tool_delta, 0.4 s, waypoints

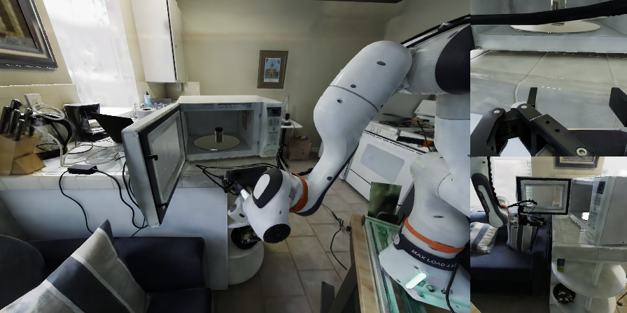R 9 367 606, -27 12 95, 96 0 27, 76. Camera 982, 1 41 91, 100 -2 0

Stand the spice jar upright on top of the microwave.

R575493552497492500498
